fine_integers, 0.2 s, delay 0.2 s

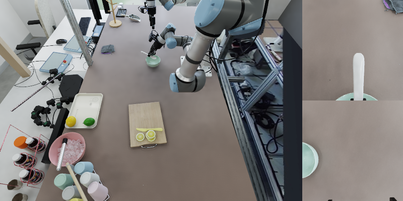R 407 -258 225, -5 21 -98, 22 -95 -22, 87. L 427 -9 112, 56 -1 -83, -1 -100 0, 14. Camera 374 1117 1004, 2 -58 -82, -100 -3 0
40703,-25847,22481,-29047,-3360,360,8729,42690,-900,11245,29985,-115,9196,1361

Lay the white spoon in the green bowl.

40703,-25837,22479,-29048,-3361,360,8735,42627,-803,8674,30007,-119,9194,0
